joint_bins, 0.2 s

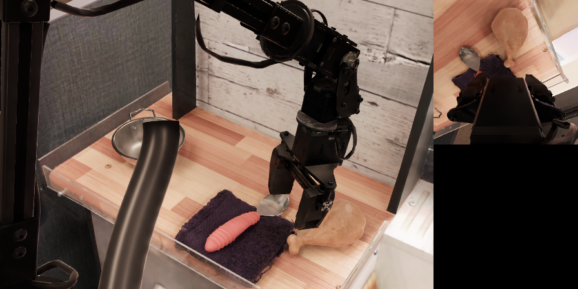R joints -14 15 21 0 65 17, 279 -71 68, -16 5 -99, -52 -85 4, 51. Camera -101 -259 453, 64 48 -60, 61 -80 0

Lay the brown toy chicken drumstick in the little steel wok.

125 132 125 129 128 127 255
